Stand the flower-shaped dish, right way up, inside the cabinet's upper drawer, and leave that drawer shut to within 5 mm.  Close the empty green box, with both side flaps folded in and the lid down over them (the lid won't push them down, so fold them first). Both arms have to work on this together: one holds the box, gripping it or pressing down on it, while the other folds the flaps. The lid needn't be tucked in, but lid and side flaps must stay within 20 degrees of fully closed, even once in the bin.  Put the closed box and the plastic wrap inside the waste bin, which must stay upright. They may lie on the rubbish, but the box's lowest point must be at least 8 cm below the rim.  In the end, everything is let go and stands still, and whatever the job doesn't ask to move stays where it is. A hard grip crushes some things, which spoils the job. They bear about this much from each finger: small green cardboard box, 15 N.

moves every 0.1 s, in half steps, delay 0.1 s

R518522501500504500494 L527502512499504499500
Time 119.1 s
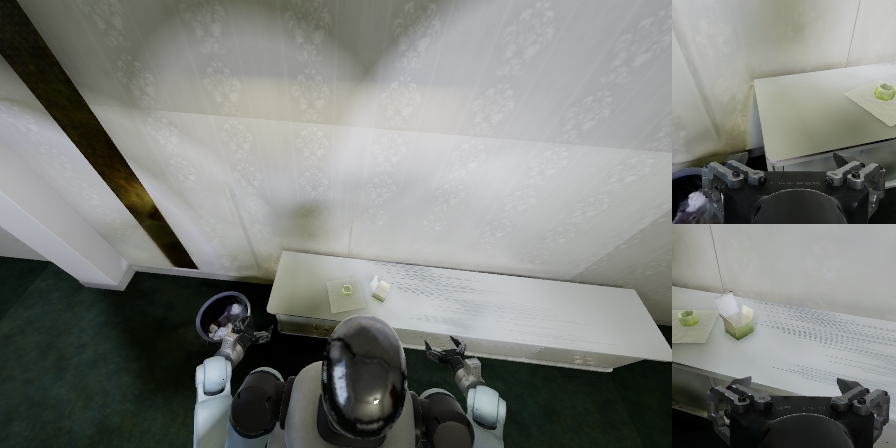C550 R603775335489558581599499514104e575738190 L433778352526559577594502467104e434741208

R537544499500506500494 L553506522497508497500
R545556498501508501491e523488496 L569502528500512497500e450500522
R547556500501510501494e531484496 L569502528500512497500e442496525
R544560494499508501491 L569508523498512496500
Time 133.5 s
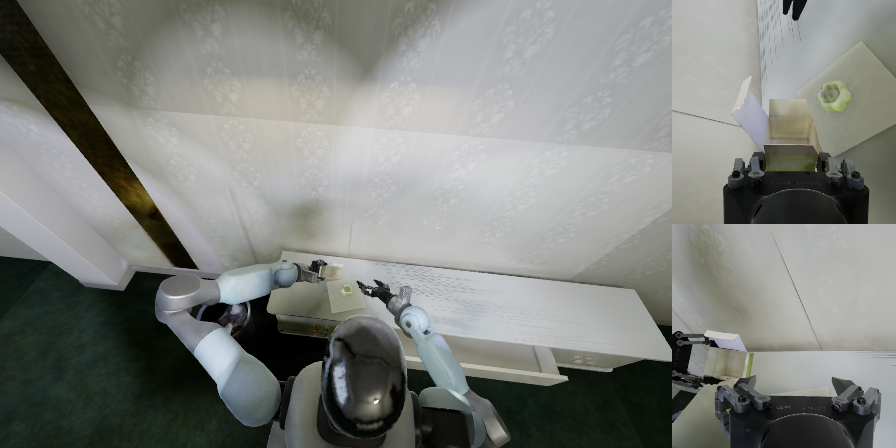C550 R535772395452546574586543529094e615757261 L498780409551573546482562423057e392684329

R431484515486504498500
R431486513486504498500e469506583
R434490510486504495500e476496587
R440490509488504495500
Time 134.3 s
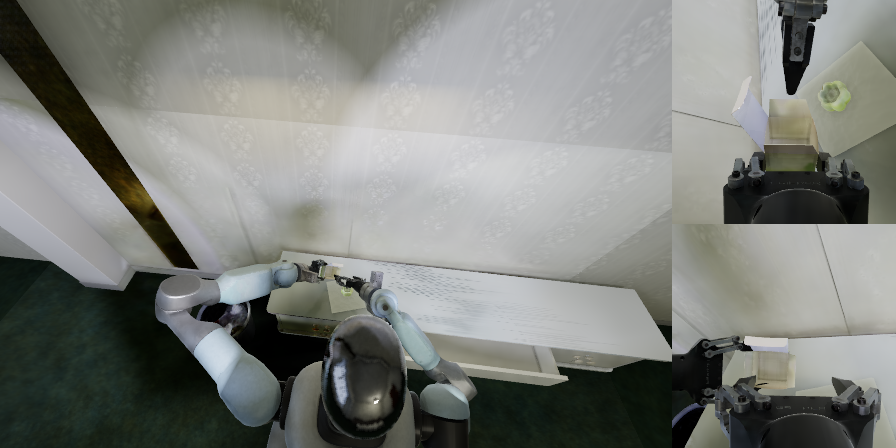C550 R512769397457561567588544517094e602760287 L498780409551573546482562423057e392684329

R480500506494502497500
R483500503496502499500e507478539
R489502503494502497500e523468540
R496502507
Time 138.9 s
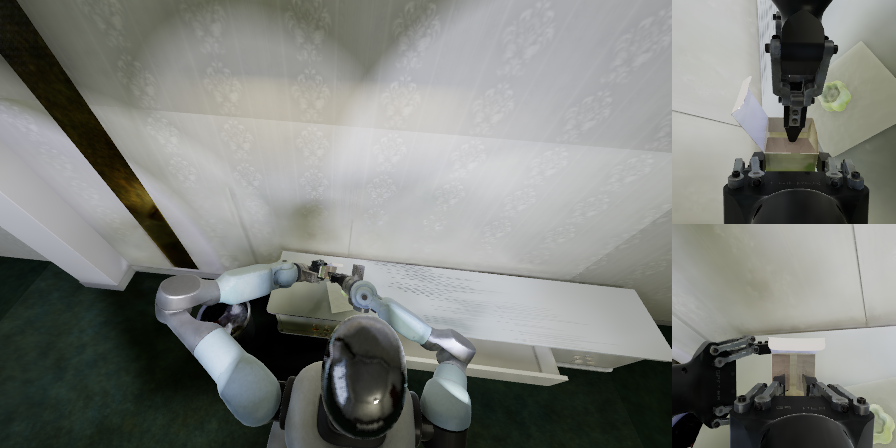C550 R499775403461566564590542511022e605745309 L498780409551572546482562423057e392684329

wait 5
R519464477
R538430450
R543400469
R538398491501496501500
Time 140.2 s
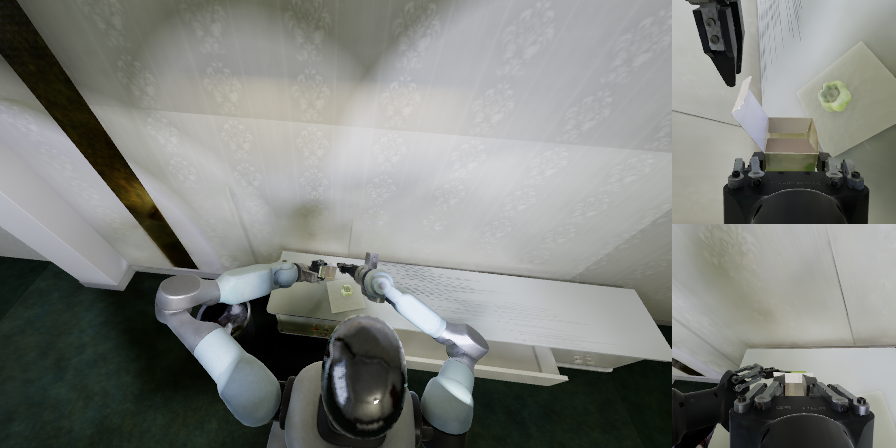C550 R508753403460566563590543511022e611738313 L498780409551572546482562423057e392684329

R485532540
R482548513
R484552479
R480554457
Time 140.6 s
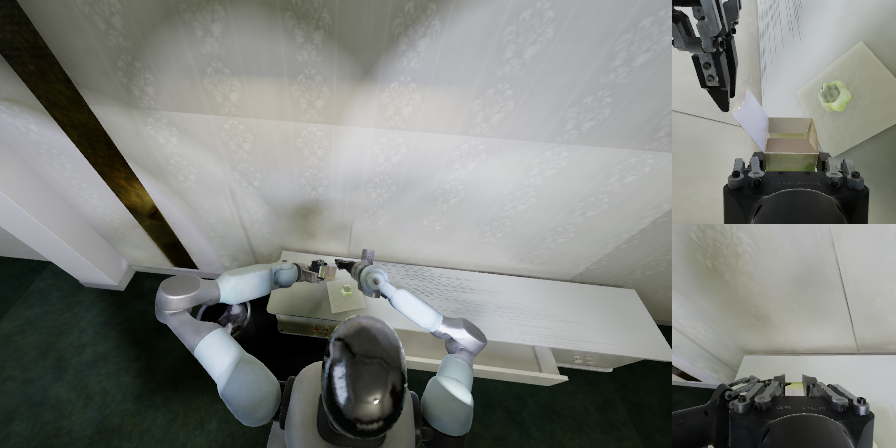C550 R506759408461566564590542511022e610736315 L498780409551572546482562423057e392684329

R481546455
R487530469
R491528481
R490526488
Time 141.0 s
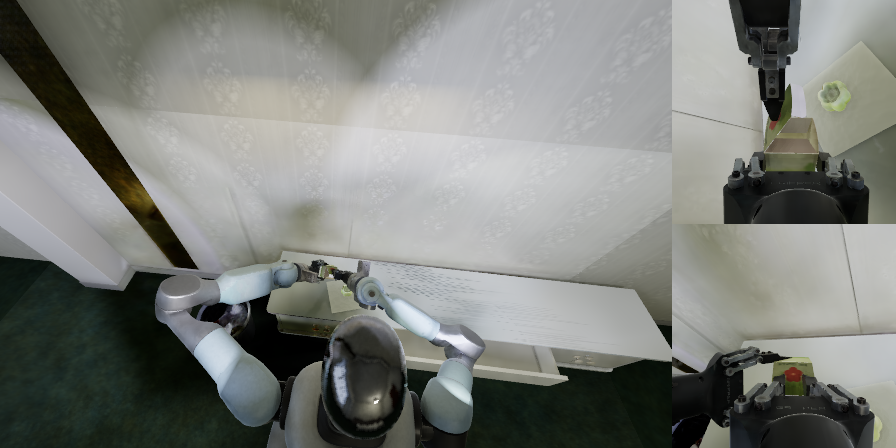C550 R503767402461566564590542511022e610740312 L498780409551572546482562423057e392684329

R488530486
R490524490
R493520496
R493516499
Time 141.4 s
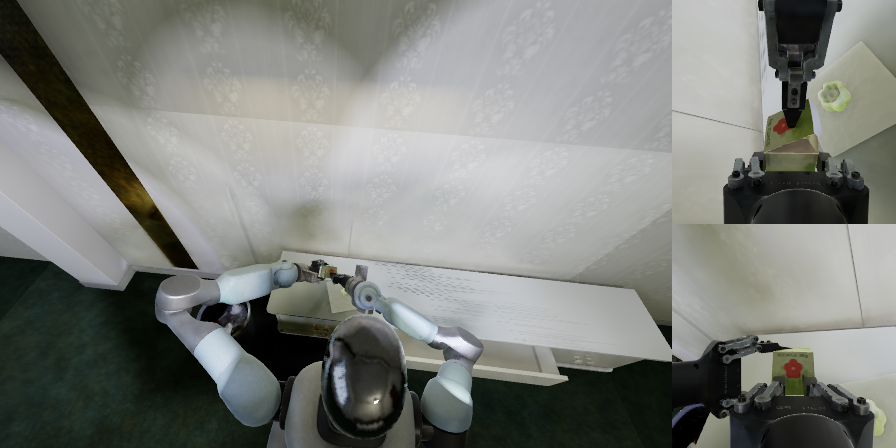C550 R501771400461566564590542511022e609742310 L498780409551572546482562423057e392684329

R494514500
R494514500
R494514500
R494514500
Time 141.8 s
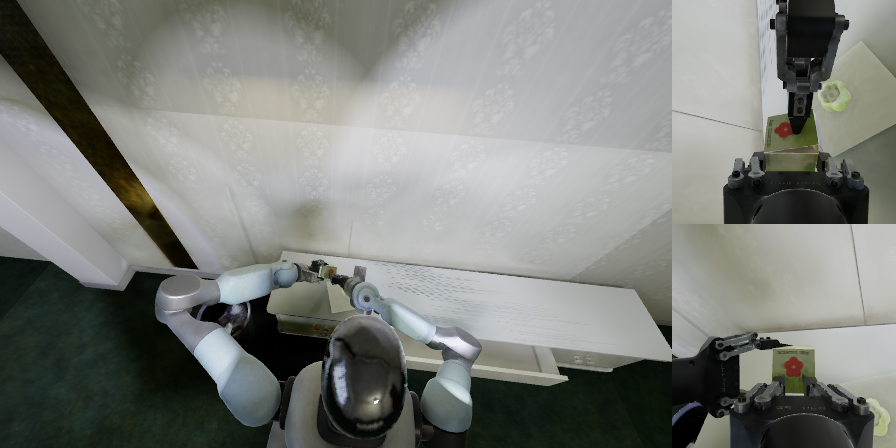C550 R500773401461566564590542511022e608742310 L498780409551572546482562423057e392684329

R497510500
R499506499
R500506497
R500506497
R500506497
R500506497
R500506497
R500504497
R500504497
R513488477500500500510
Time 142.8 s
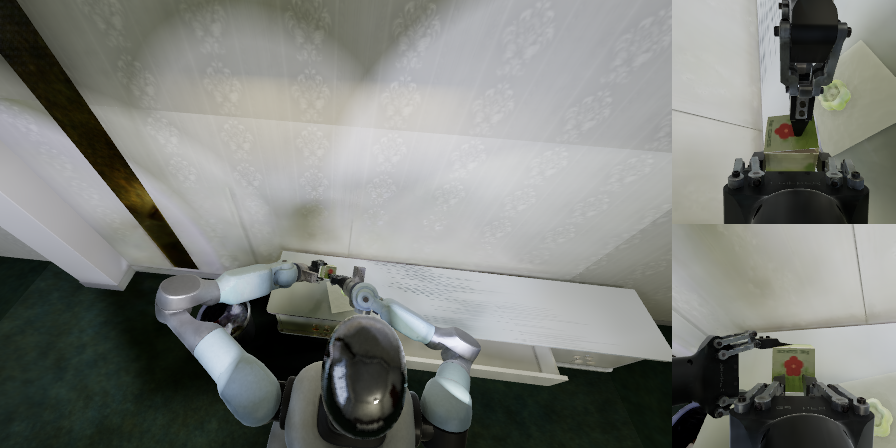C550 R499774401461566564590543511022e608743310 L497780409551573546482561423057e392684329

R525470455500500500510
R518466465500500500507 L497500503
R522482477501496490514 L467502497
R536506476499494480512 L440502488
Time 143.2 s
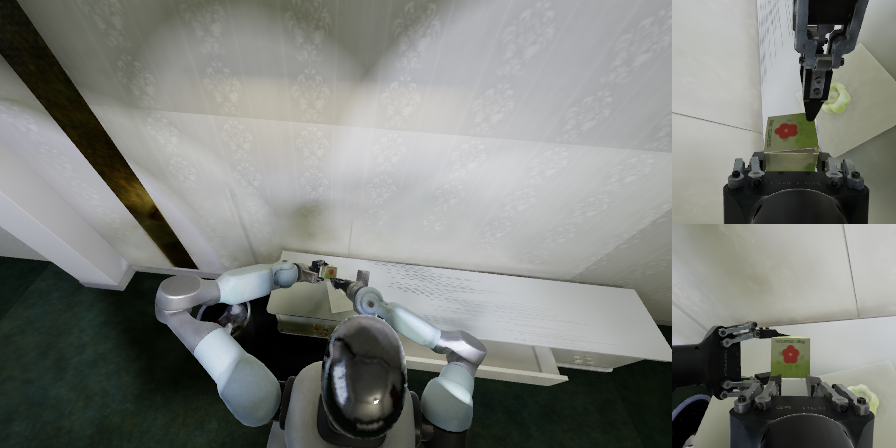C550 R503772394462568563591541511033e611742308 L497780408552572546481562424057e391684328

R540524480498494476519 L426508486499490499500
R538536486498494473513 L432508486498482496500
R539544490499494472518 L432512486498472493500
R542544493499492472512 L431518483498466493500e467526442
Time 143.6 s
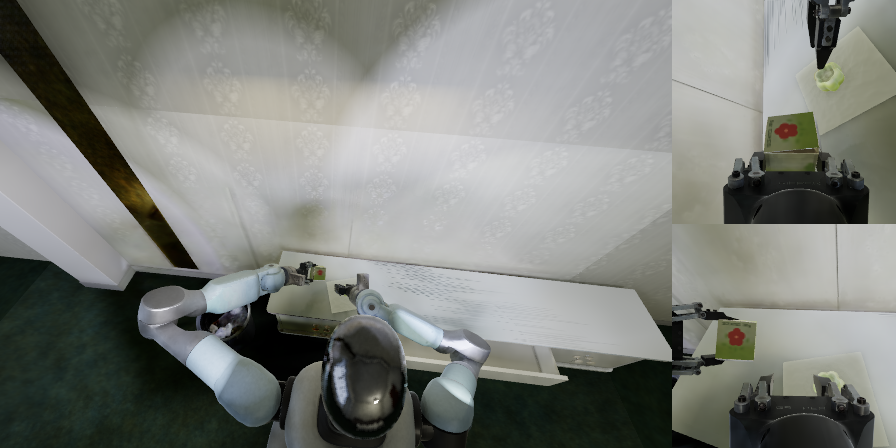C550 R511779390472575560596524514053e614739309 L483780407549571551490563423057e384685318

R542546493496492472517e514466521 L431522480495466493500e471526443
R544544494496494472512e511460529 L434518483497466492500
R535534497499496477513 L433516487498464490500
R527524498499496483508 L433518484497466492500
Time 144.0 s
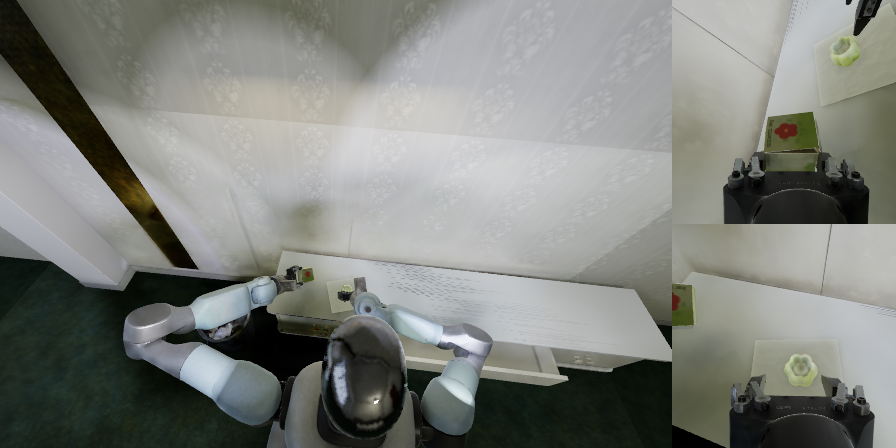C550 R519789387484581556598506519072e615734312 L469782405539568562514562423057e378689307

R514510502501498490500e507466522 L430520484497466492500
R503496506e508458527 L432518486498466493500
R502490507 L430518484498464493500
R502494504 L432516486497464492500
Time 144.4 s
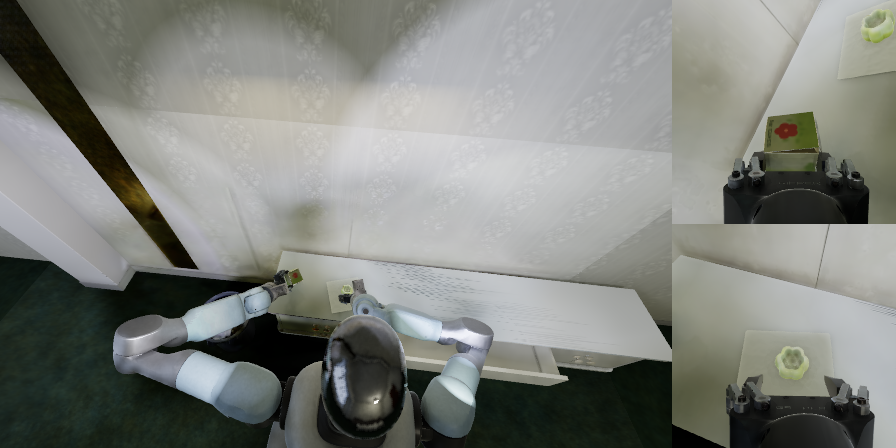C550 R522792387489582556598500520077e616729315 L455785403526567570538560429057e375690300

R500494503 L430518484497466492500
R502494504e508468515 L429518486498466493500
R500494503e508462518 L430520484498466493500
R503496503 L433520484497466492500
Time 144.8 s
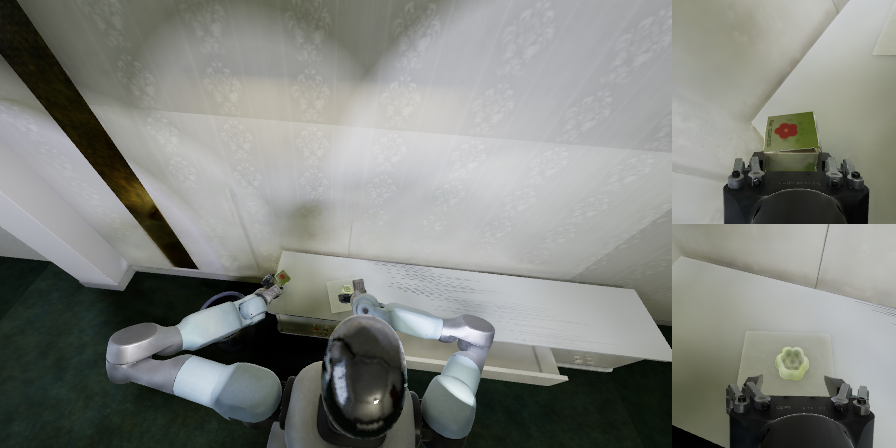C550 R522791387489582556598500520077e616727317 L440788401511566574558556441057e374690295

L433522484498464490500
L433520484500464492500
Re505474513 L431526480498464493500
Re505470515 L431526480497464492500
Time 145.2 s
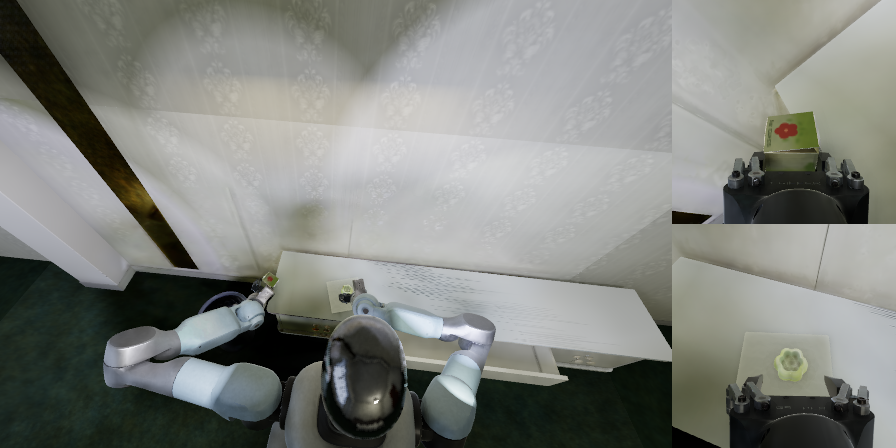C550 R522791387489582556598500520077e617725318 L427791399496566575576551459057e374690293

L433528479495466490500e498508487
L433528479495468490500e497508483
L433532476495472487500
L433532476492478485500
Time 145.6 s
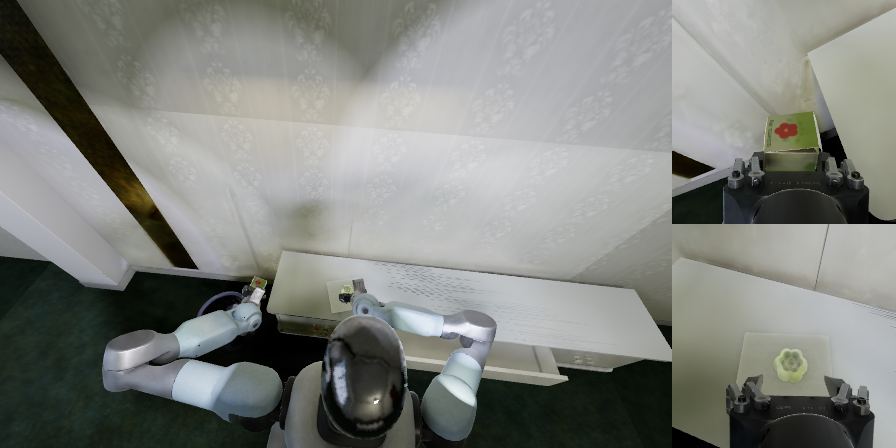C550 R522791387489582556598500520077e617722319 L414796395484569571587544478057e373691290

L431532474492478485500
Re502480510 L433532476492478485500
Re502480510 L437536471491478483500
L434536471492478485500
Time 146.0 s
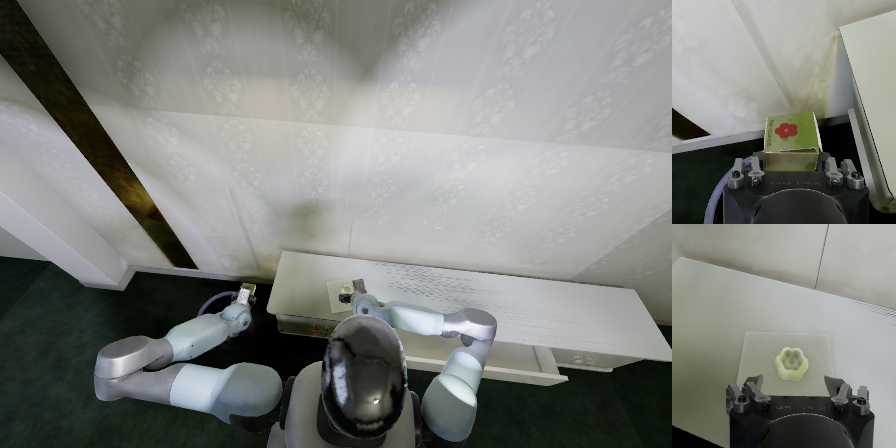C550 R522791387489582556598500520078e617720320 L400803389482575563595529492057e372689285

L437540468492478485500
L438542467491478486500
L438540467491478486500
L438540467492480485500
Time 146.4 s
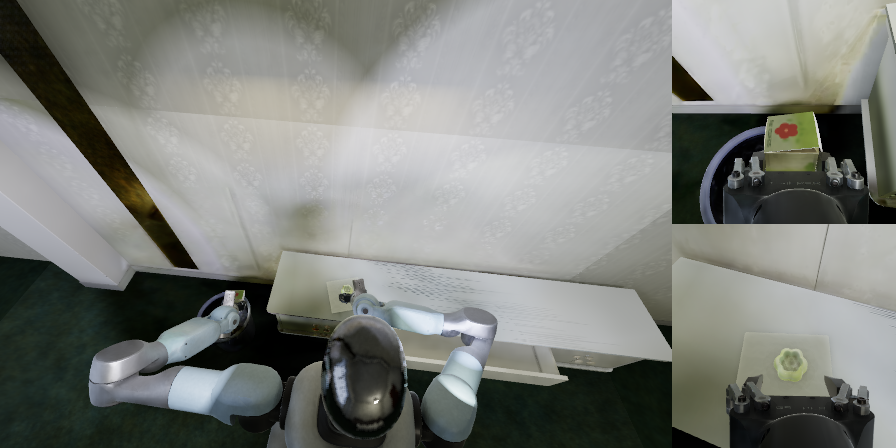C550 R522791387489582556598500520078e617720320 L391810384483580557598519504057e372688283

Re502482507 L436540466492480485500
Re500482508 L441538467492480488500
L460526479494486492500
L467522480495490493500
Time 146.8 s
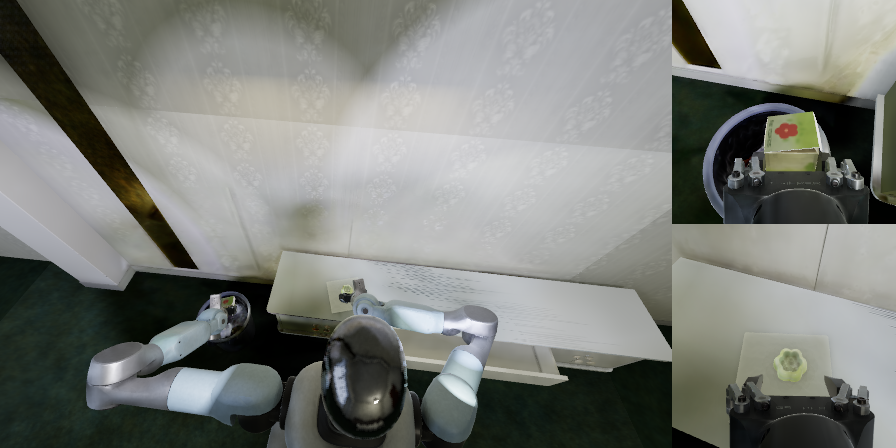C550 R522791387489582556598500520078e617718321 L380817379484585551598508517057e372687282

L470520480495490493500
L467520480495490493500
L474518484497492494500
L477516484496492496500
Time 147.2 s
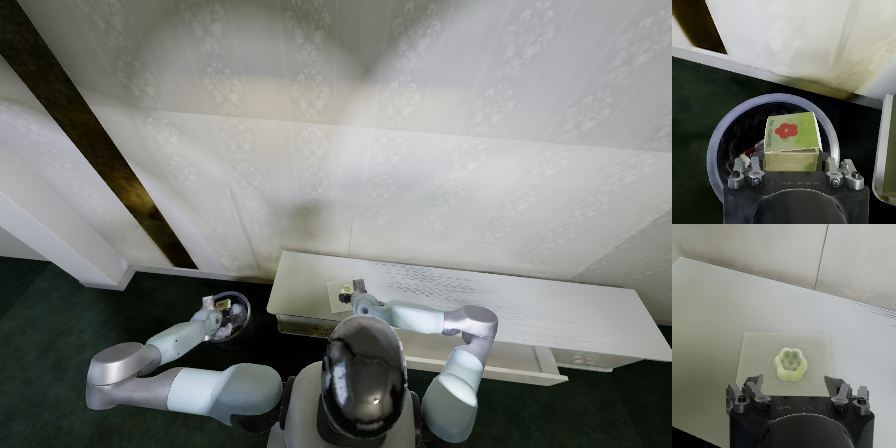C550 R522791387489582556598500520078e617717321 L376820377486586549597503522057e372687282

Re500484508 L482514487496494496500
Re500482508 L487510491
L490510490497496497500
L491512489497496497500
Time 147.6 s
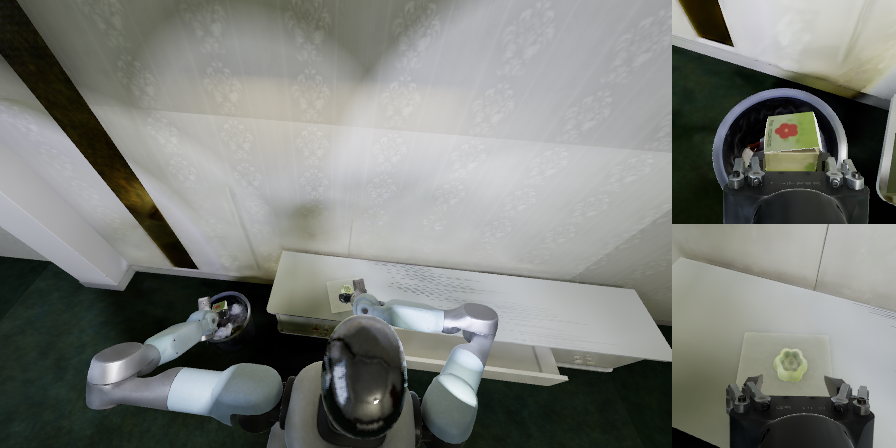C550 R522791387489582556598500520078e617716322 L373822375486587547597501526057e372687282

L490510490497496497500
L490510490
L493508493
L495506493
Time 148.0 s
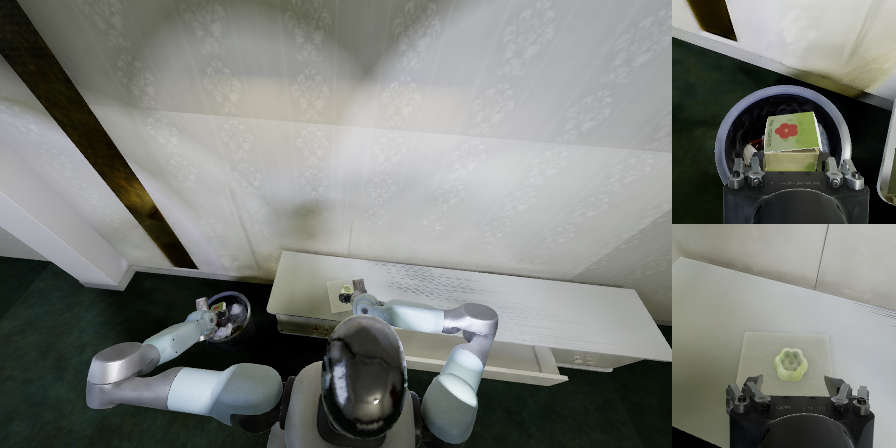C550 R522791387489582556598500520078e617716322 L371823374486588546596500528057e372687282

L500504494
L500504494
L498504496
L498504496
L500504497
hold
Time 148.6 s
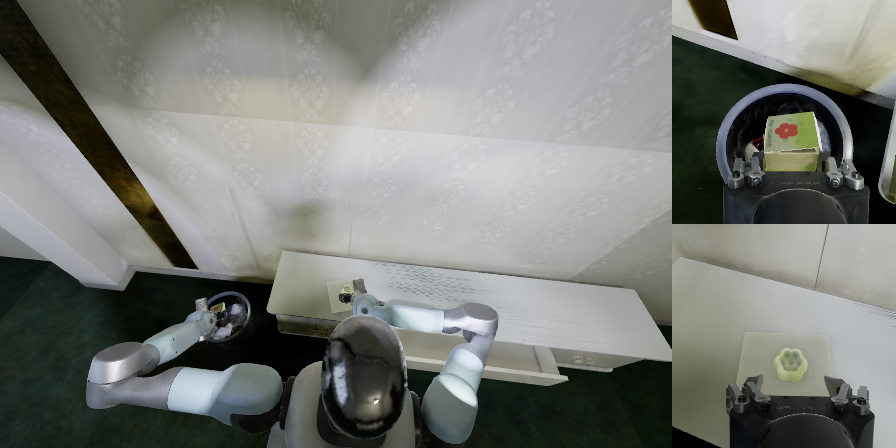C550 R522791387489582556598500520078e617715323 L371823374486588545596500528057e372687282

hold
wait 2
R495522517 L489524506
R491546533 L479550511
R497560538 L469562510
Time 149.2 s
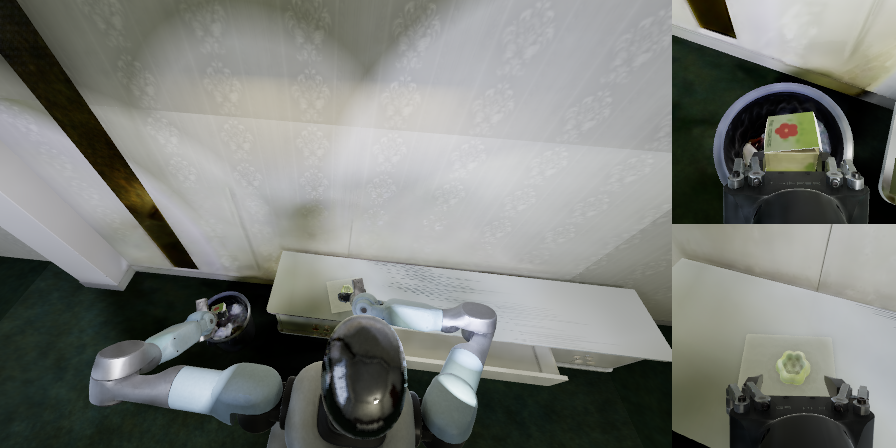C550 R520794390488582557598500520078e616716323 L371827375487588546596499528057e372689285

R499558537499502501500 L466562510
R498550531499502501492 L465562511
R502544527499502499492e483528498 L466562510
R503526514500500497494e490522496 L466562510
